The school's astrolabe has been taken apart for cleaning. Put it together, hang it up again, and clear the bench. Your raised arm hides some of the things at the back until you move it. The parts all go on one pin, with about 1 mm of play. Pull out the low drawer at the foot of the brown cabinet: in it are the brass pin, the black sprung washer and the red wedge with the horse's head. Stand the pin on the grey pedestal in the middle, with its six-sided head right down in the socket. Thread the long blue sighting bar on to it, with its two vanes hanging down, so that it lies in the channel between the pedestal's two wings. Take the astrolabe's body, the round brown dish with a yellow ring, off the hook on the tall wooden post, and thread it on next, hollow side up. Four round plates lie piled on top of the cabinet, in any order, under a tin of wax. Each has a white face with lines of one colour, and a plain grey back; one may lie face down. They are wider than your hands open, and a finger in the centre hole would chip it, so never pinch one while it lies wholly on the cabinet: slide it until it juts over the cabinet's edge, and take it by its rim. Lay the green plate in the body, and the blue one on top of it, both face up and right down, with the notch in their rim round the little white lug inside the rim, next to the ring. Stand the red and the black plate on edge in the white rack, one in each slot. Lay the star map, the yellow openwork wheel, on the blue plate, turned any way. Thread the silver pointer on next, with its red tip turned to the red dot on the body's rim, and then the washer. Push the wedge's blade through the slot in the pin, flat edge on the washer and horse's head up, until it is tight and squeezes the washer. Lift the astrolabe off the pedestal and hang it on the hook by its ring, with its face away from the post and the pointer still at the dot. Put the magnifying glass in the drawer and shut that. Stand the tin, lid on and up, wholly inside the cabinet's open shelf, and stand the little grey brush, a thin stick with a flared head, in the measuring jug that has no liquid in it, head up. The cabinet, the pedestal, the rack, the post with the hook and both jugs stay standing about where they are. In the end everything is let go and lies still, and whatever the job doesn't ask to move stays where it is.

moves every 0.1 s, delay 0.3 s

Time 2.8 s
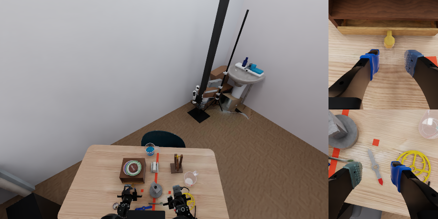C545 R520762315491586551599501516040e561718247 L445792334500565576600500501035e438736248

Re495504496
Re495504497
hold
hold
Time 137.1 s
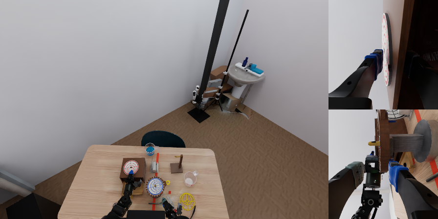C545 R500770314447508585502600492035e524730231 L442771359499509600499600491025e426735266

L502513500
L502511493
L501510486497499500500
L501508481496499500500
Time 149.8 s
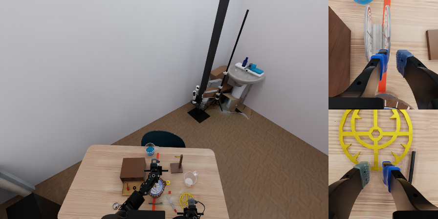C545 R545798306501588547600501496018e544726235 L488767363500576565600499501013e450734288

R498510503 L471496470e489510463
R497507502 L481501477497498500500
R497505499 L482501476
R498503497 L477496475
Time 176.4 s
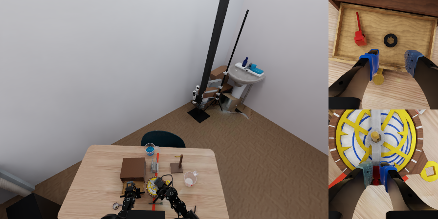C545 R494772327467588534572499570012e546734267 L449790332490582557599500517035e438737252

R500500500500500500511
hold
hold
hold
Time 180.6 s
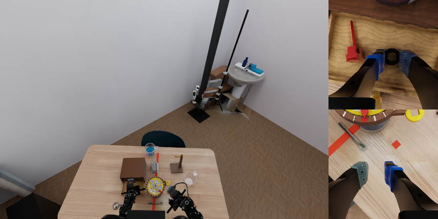C545 R514767314466587535571500570024e564717252 L448794339489582556598500519021e437738260

R514503498 L512469488499510497490
R507503498 L516469490499511498490
R502502499 L519469491499512499490
L513481494500508499490
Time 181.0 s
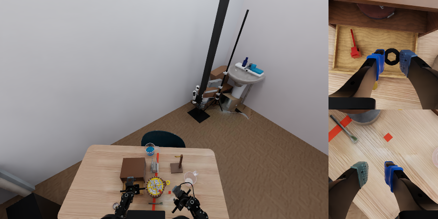C545 R523767314467588535572499570024e567711251 L452779336500582557600495508021e432736256

L517483498500507501490
L524481498499509503490
L532473502501512502490
L520482503502507501490
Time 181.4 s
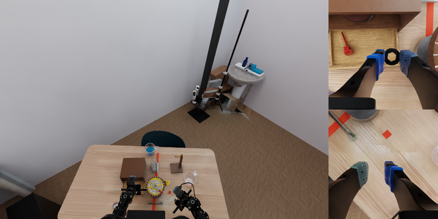C545 R523767314467588534571499570024e568710251 L457771333507583555600493497021e429735256

L522487505503507501490
L530489503501509502490
L539486504501511502490
L526489504502507501490
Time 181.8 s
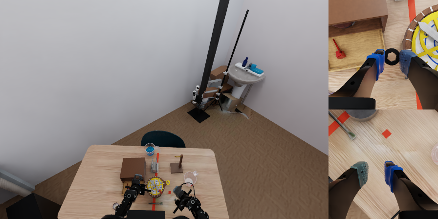C545 R523767314467588534572499570024e568710251 L466765332511584553599498484021e430736261

L524491504502505500490
L524494502502504500490
L527493501502505499490
L522494501502504499490
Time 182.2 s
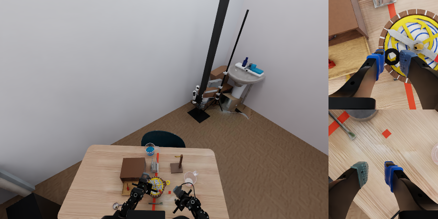C545 R523768314467588534572499570024e568710251 L477761333514584553596501473021e434737267

L517495501501503499490
L511497501
L506502501
L504506500
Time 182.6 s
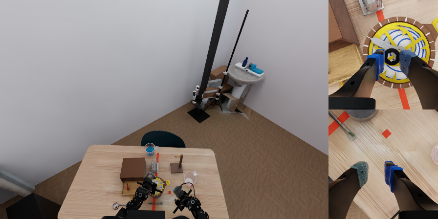C545 R523768314467588534572499570024e568710251 L485759333517582554594502467021e438738271

L504508499e496499501
L504507499e496499501
L503507499500501500490
L501507501
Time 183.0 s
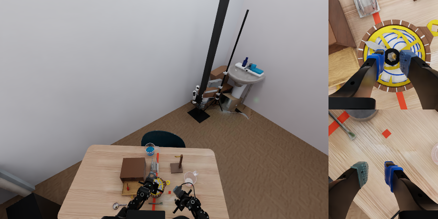C545 R523768314467588534572499570024e568710251 L488761334518582554594501467021e439738271

L501506499
L501504498
L501502498
L501501498
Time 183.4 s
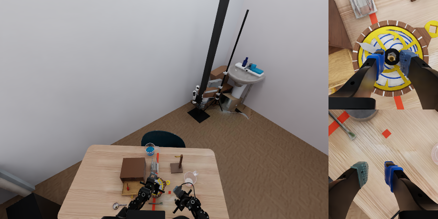C545 R523768314467588534572499570024e568710251 L488763334519582555594501466021e439738272

L501501498
L500501498
hold
hold
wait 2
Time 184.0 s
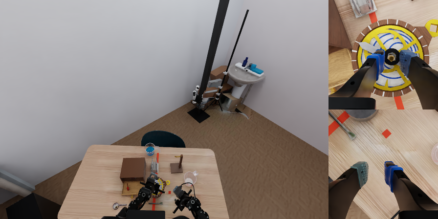C545 R523768314467588534572499570024e568710251 L489763334519582554594501466021e439738271

L500502499501503501490
L500504498501505502490
L500504498501504502490
hold
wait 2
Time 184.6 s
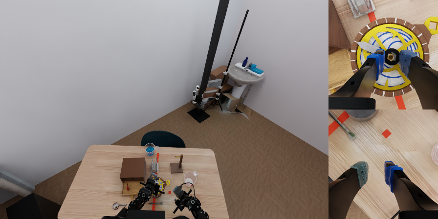C545 R523768314467588534572499570024e568710251 L489764333520581555593502463021e438738271

hold
hold
hold
hold
hold
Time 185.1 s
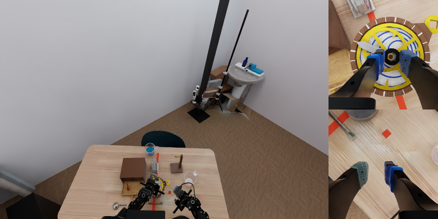C545 R523768314467588534572499570024e568710251 L489764333520581555593503462021e438738271

L500500501
L500501501
L500502501
L500503501
L500504500
L500504499
L500504499
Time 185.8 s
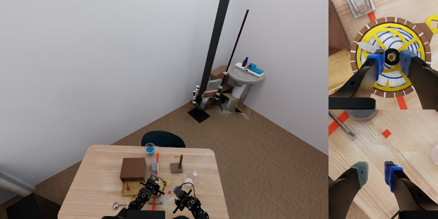C545 R523768314467588534572499570024e568710251 L489765334519581555593503462021e438738271

L500503500
hold
hold
hold
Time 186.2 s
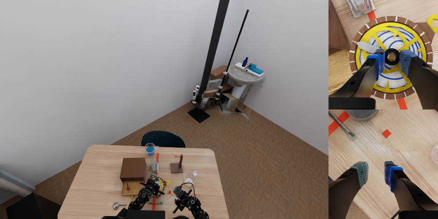C545 R523768314467588534572499570024e568710251 L489766334519581555593503462021e438738270

hold
L500502500500498498490
L500505500499495497490
L500508499498496498490
L500508499
L500507500
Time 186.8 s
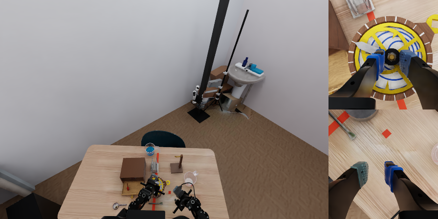C545 R523768314467588534572499570024e568710251 L488767334519581555593502464021e438738270

L499507500
L500504500
hold
L499501500499499500514
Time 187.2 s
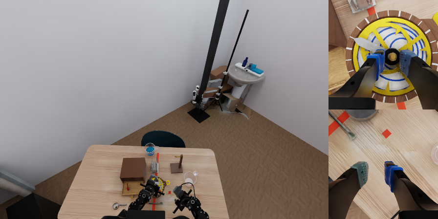C545 R523768314467588534572499570024e568710251 L488770333519581555594501465021e438738269

L500501500499499500511
L499501500500499500509
hold
hold
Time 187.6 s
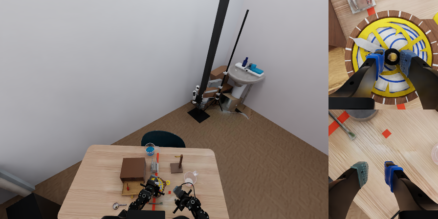C545 R523768314467588534572499570024e568710251 L488770334519581555594502466031e438738269

hold
hold
hold
hold
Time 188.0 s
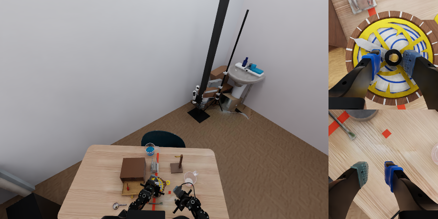C545 R523768314467588534572499570024e568710251 L488770334519581556594501466031e438738269

hold
L501488499
L502475499499500499500
L489471500501496498494
L475473501504492497494
L472481500503492498500
L468497497500490501500
L465505498500488501500e496499478
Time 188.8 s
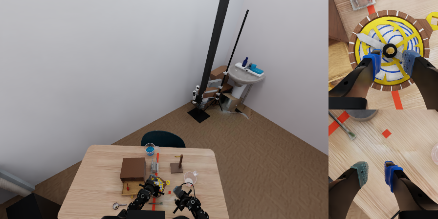C545 R523768314467588534572499570024e568710251 L485762332519581555596497471026e437738268

L464509498499487502500e500499475
L466513496499487501500
L468516497499487501500
L468518497498487501500
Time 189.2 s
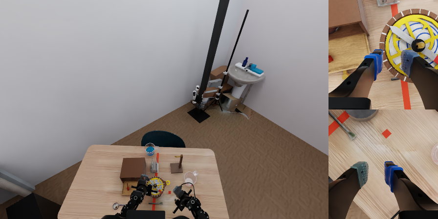C545 R523768314467588534572499570024e568710251 L473762331510582556599499484026e434737263

L469521498499488501500e508499482
L469523499500488501500e512499482
L471525498499487500500
L483515499499492499500
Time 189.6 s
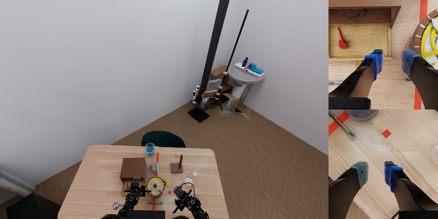C545 R523768314467588534572499570024e568710251 L459769331498583555600500503026e434736255

L483515501500492499500
L481517504501491500500
L479520502500490500500
L484515503501492500500
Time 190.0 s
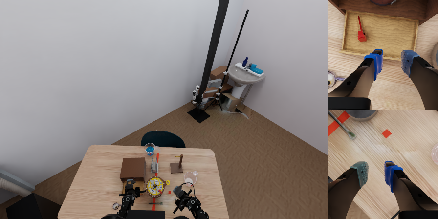C545 R523768314467588534572499570024e568710251 L450777330491584554599500517026e436736251

L490508503501495500500
L493506503501496500500
L492505505501495500500
L492505504501495500500
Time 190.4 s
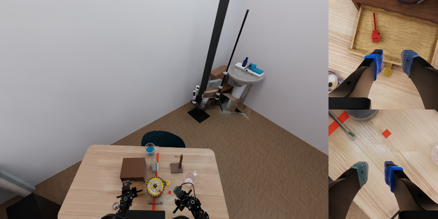C545 R523768314467588534572499570024e568710251 L444784330485584552596500527026e437736250

L494503505502496500500
L495502506502497500500
L495502506502497500500
L495502507502497500500
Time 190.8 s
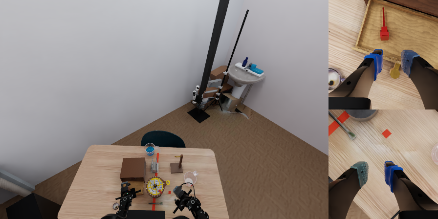C545 R523768314467588534572499570024e568710251 L441787329482585549595501532026e438737251

L495501506502497500500
L497499506
L499497506
L500496506
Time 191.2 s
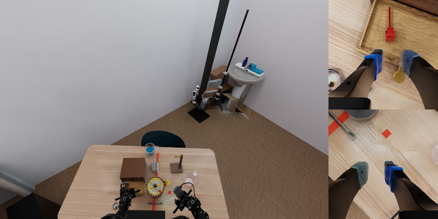C545 R523768314467588534572499570024e568710251 L439790330480585548593501536026e439737251

L500496506
L500496505
L500497504
L500498502
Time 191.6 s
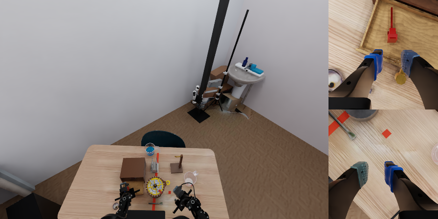C545 R523768314467588534572499570024e568710251 L438790330480585549593501537026e439737251

L500499502
hold
hold
hold
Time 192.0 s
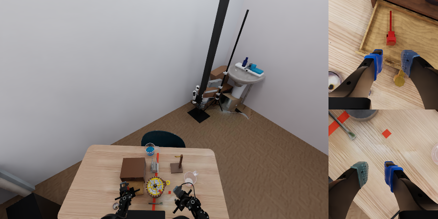C545 R523768314467588534572499570024e568710251 L438789331480585549593501537026e439737252

hold
L498506505
L496511509
L496512510
L498507508
L499506506
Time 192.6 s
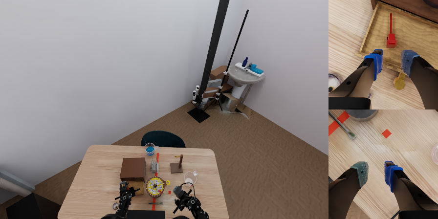C545 R523768314467588534572499570024e568710251 L437791332479584550593501537026e439737253

L499506505
L499507504
L499507505
L500507505
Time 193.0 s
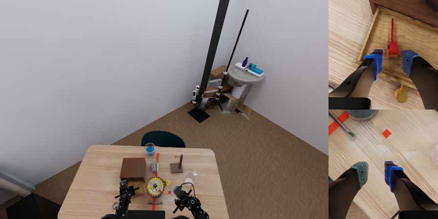C545 R523768314467588534572499570024e568710251 L436794335479584550593501538026e439738256

L500506505
L500504503
L500501501
hold
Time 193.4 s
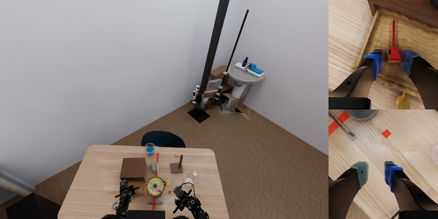C545 R523768314467588534572499570024e568710251 L436797336479584550593501538026e440738258

L501501500500500499474
L501501500500500499474
L501500500500500500487
L501500500500500500488
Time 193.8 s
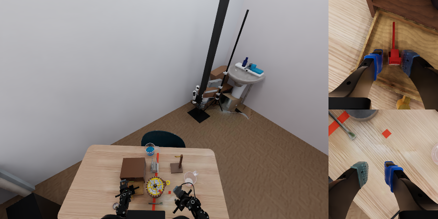C545 R523768314467588534572499570024e568710251 L435797337479584550593501538013e440738259

L501501500500500500488e496499501
L501501500500500500488e495499501
hold
L497500499
L498500499
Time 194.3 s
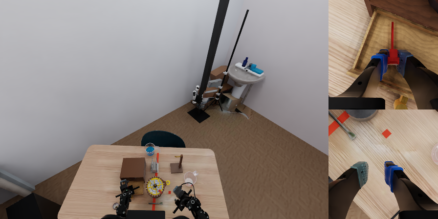C545 R523768314467588534572499570024e568710251 L437797337480584550592499538012e440738259

L498500499
hold
hold
hold
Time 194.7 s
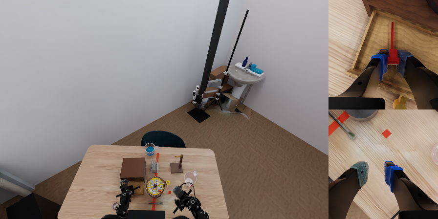C545 R523768314467588534572499570024e568710251 L436797337480584550593499538012e439738259

hold
L502486495
L504473489
L512468487500508499490
L518472484499515499490
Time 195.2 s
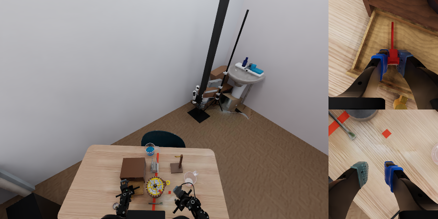C545 R523768314467588534572499570024e568710251 L437795336480585549592499539012e438738258

L520476487499519499490
L520479489498520499490
L518481492499520499490e489495495
L518480495500521499490e490496497
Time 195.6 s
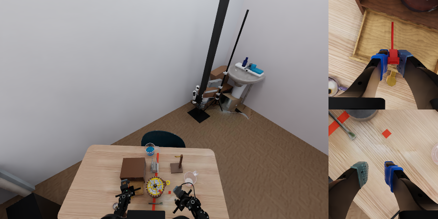C545 R523768314467588534572499570024e568710251 L442785332488585551596497527012e435736253

L516482496500520500490
L515482498501519500490
L515484499501520500490
L514484502502520501490
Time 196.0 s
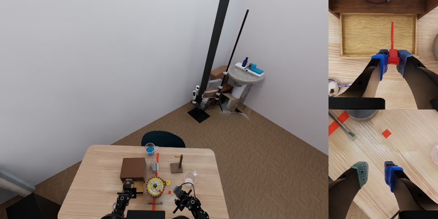C545 R523768314467588534572499570024e568710251 L450777329504586551600496498012e430734251

L512484504502520501490
L511485504502520501490
L509487505502520501490
L509488506502520501490
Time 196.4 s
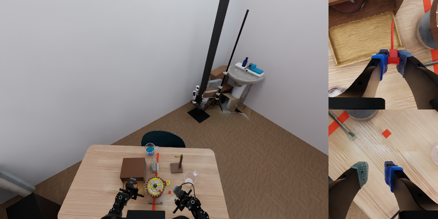C545 R523768314467588534572499570024e568710251 L457771327520586547595495468012e424733254

L508490506502520501490
L506492506502519501490
L505493506502519501490
L505494506502519500490
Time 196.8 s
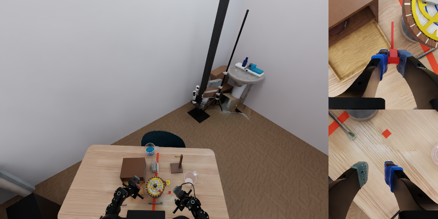C545 R523768314467588534572499570024e568710251 L461767327531585542584496445012e420731259

L506495506502519500490
L506496505502519500490
L506497505503520499490
L506497505503519499490e488487522
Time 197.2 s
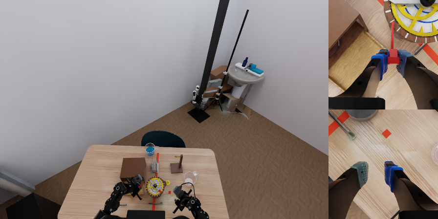C545 R523768314467588534572499570024e568710251 L463766328542585532565496424012e417730266

L506498505503519500490e487485523
L504497504504520501490
L504497506505518501490
L507497505504518500490
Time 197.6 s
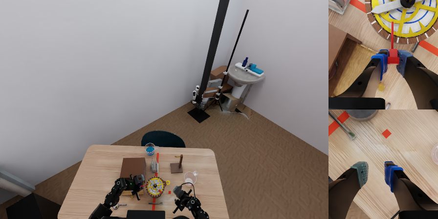C545 R523768314467588534572499570024e568710251 L467765328551583521542497409012e414727273

L504500505503512501490e486474526
L500499509503504502490
L504500508503501501490
L507502503
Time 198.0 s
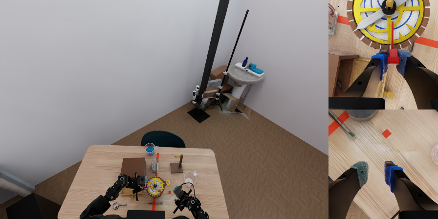C545 R523768314467588534572499570024e568710251 L470766327556582510518500402012e410720281

L508503502e500494509
L510503501e499492512
L504500502
L501498504
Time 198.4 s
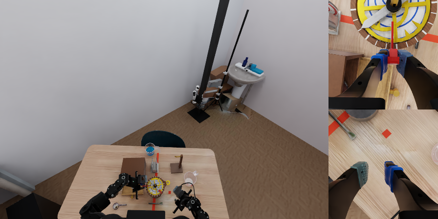C545 R523768314467588534572499570024e568710251 L471767329554583511517502401012e409717285

L500498503
hold
hold
hold
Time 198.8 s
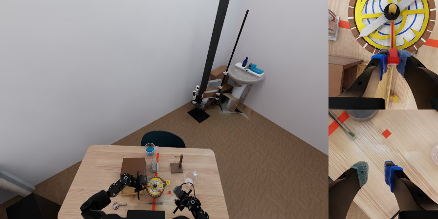C545 R523768314467588534572499570024e568710251 L472768329555583511515503401012e409716287

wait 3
L502500500500501501490
L504501500500502502490
L505501500499502503490
L507501500499501503490e503494512
L506500500e501493510
L502498501
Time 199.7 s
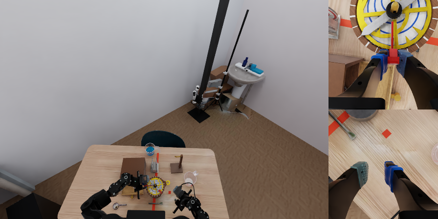C545 R523768314467588534572499570024e568710251 L472768330552585510515503401012e409715288

L501497503
hold
hold
hold
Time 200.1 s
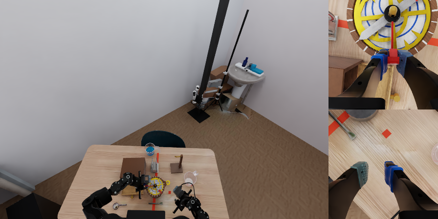C545 R523768314467588534572499570024e568710251 L473768330551586510514503401012e410714291

hold
L502500500501501499490
L503499500502502499490
L502500499
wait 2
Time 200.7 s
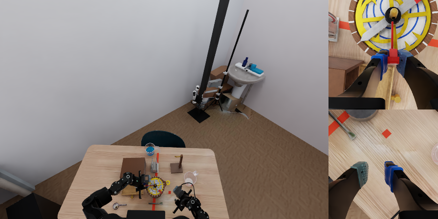C545 R523768314467588534572499570024e568710251 L474768330552585511514504401012e410714291

hold
hold
L501500498499501500490
L502500497498501500490
L502500498
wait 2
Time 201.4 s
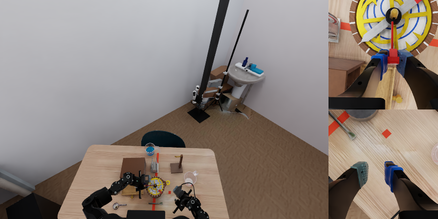C545 R523768314467588534572499570024e568710251 L474768330552585510513504401012e410714291

hold
hold
hold
L500500501
hold
